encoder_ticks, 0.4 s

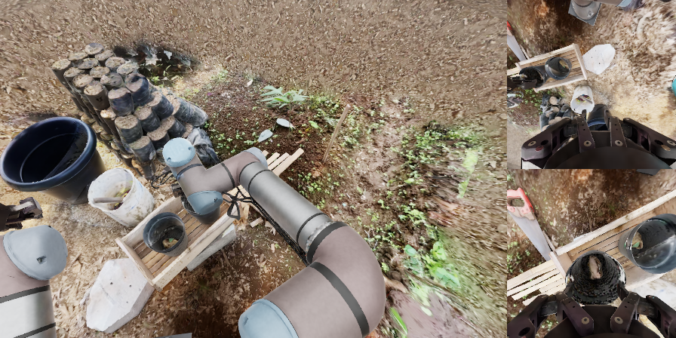R joints 116 -77 100 -121 -95 14, 489 111 281, 19 -1 -98, -21 98 -5, 87. L joints 103 -122 105 -97 -90 -10, 314 460 538, 41 10 -91, -38 92 -7, 40. Camera 4 -24 1112, 56 -6 -83, -12 -99 0
3367,1167,3181,666,971,2206,87,3219,662,3239,941,1027,1934,40

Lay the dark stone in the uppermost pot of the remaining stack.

3368,1152,3151,710,971,2207,87,3219,662,3239,941,1027,1934,40
